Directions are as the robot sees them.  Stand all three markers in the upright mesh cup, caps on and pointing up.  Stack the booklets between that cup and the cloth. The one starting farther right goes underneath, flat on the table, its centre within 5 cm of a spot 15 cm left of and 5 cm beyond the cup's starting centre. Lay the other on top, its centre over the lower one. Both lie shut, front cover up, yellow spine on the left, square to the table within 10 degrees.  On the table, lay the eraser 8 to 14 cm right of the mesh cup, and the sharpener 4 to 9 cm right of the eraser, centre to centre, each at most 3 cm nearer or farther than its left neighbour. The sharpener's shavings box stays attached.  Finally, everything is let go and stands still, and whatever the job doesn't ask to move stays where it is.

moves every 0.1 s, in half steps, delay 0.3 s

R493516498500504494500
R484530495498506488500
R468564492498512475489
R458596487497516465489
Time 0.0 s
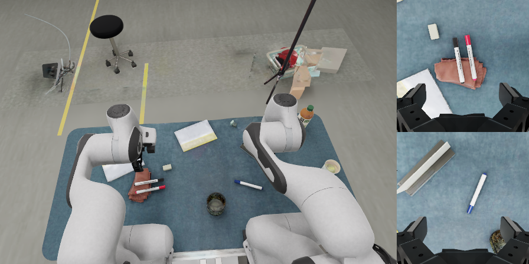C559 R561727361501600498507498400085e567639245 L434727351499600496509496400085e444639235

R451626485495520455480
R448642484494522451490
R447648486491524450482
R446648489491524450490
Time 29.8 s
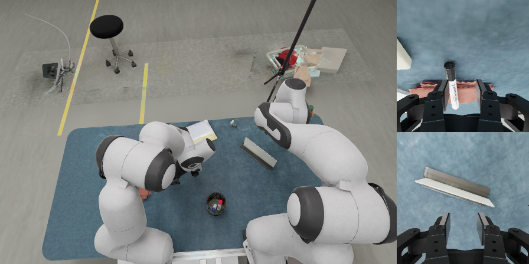C559 R577737388500600500591500458033e571631276 L448787352431569478525494403032e454643312

L494496525509500508500
L497498516504500507500
L498500507
hold
hold
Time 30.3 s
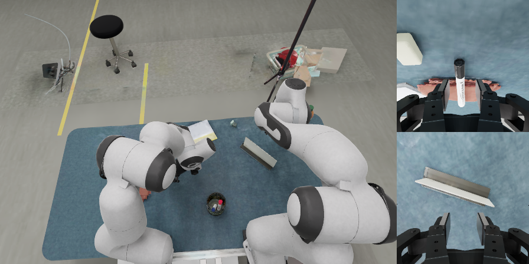C559 R577737388500600500591500458033e571631276 L447786356429568482524499403032e455643312

hold
hold
hold
hold
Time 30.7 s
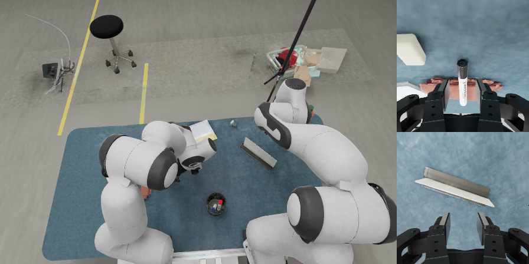C559 R577737388500600500591500458033e571631276 L447786356427566482524500403032e455644313

hold
L488510496
L477524493
L469532489
L468540486
L473540484
L478536484
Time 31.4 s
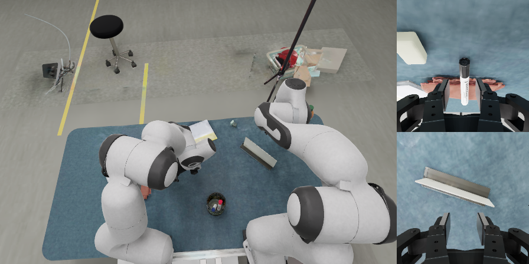C559 R577737388500600500591500458033e571631276 L445787356426565482524500403032e455645314

L485530486502500493500
L487524487502500493500
L494518487502500493500
L496514489502498493500
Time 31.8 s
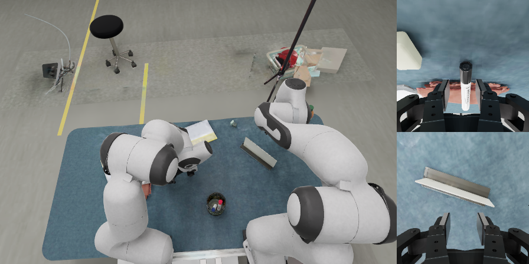C559 R577737388500600500591500458033e571631276 L441791355426565482524500403032e455646316

L499512490502498493500
L499510490
L499510490
L499510490
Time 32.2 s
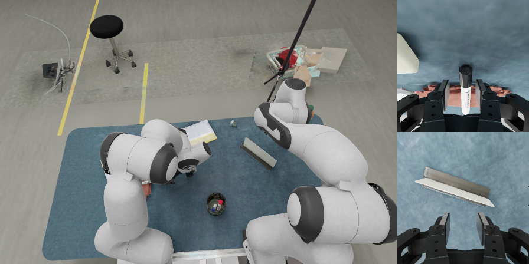C559 R577737388500600500591500458033e571631276 L440792355426565482524500403032e455647317

L499508490
L498504494
L501498496500500500468
L502496499500502500468
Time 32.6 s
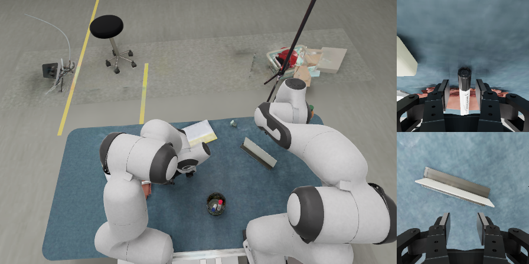C559 R577737388500600500591500458033e571631276 L440794354428567482524500403032e454647317

L504494501500502500470
L504494501500502500484
L504494501500502500485
L503494501500500500485
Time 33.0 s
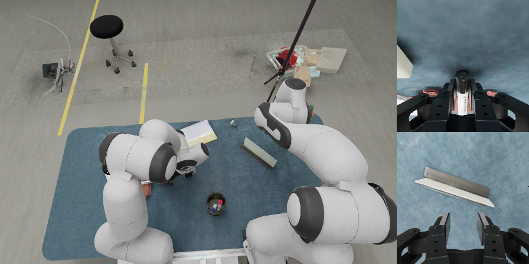C559 R577737388500600500591500458033e571631276 L440794354428567481525499403015e454647317

L500494500500500500485
L500494500
L498496501
L498496501
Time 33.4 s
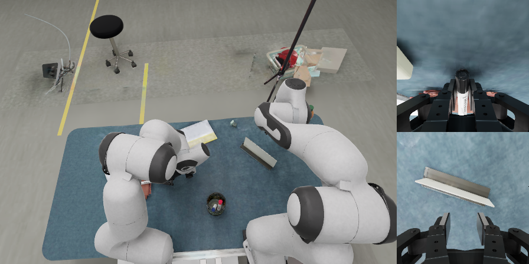C559 R577737388500600500591500458033e571631276 L440794354428567482524499403015e454647317

L497496499
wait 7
L502474499
L502450499
L519412494495506487490
L535384486491512474490
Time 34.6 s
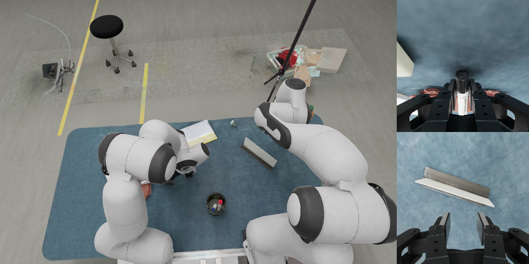C559 R577737388500600500591500458033e571631276 L440793354428567482524500403015e453645315

L555376475484520455490
L566380469482526441490
L574394464481530432490
L576406463482530428490
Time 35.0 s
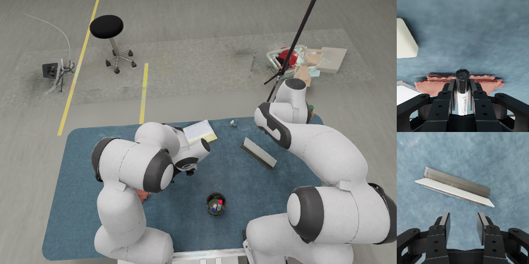C559 R577737388500600500591500458033e571631276 L444781353433572481520493402015e451639303

L581416464484532427490
L584422467483532425490
L587426470482532424490
L591428471480532424490
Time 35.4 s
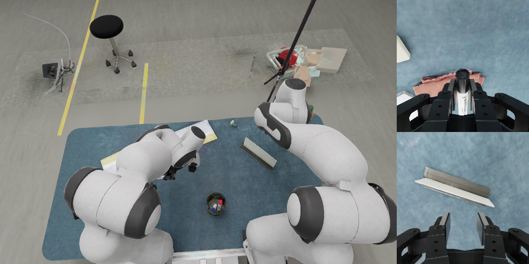C559 R577737388500600500591500458033e571631276 L456765347458588478501476403015e447632279

L595430468479532425490
L597432469476534424490
L600434470476534424490
L601434474475534422490
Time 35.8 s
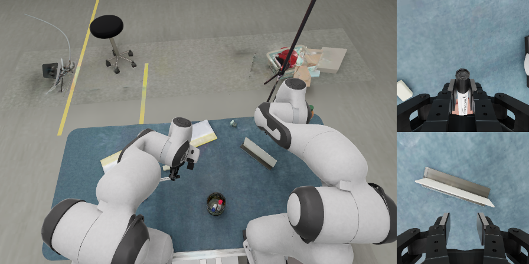C559 R577737388500600500591500458033e571631276 L468754342490596472476471407015e442631264

L604438477475534422490
L602442478475534420490
L603448480473532421490
L602454484473532421490
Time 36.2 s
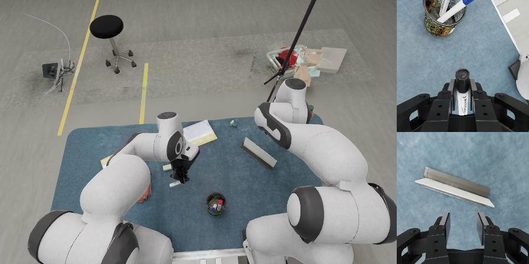C559 R577737388500600500591500458033e571631276 L481745335520589459450474418015e438631260

L602462488472534423490
L601468493470534424490
L592510498474530435490
L584548503477524446490
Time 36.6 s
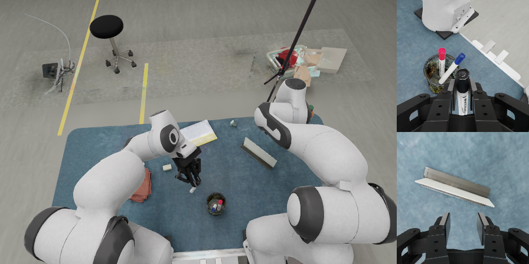C559 R577737388500600500591500458033e571631276 L495736328545570444429490430015e437631265

L565592510484516465490
L549616513489508480490
L537620517493502492490
L532616521
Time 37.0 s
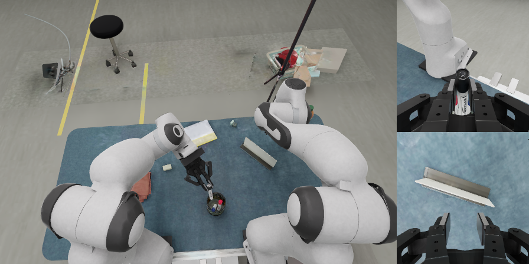C559 R577737388500600500591500458033e571631276 L505736324553551432420504441015e441631277

L531604521
L530594519
L528582520
L525574519
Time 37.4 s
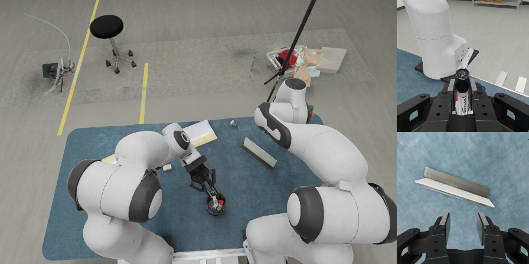C559 R577737388500600500591500458033e571631276 L509753322554545428418506442015e449634292

L524562519
L522556520
L520544523
L519536523
